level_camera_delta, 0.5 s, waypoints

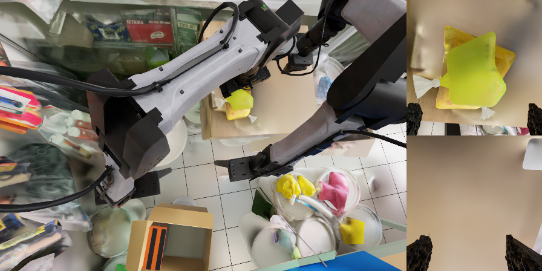R 335 484 352, -6 100 8, -5 -8 100, 61. L 145 434 236, 18 97 17, 90 -23 38, 87. Camera 564, 7 98 16, 100 -7 0

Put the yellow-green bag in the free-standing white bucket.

R546496471502504500490 L515517510495499510507
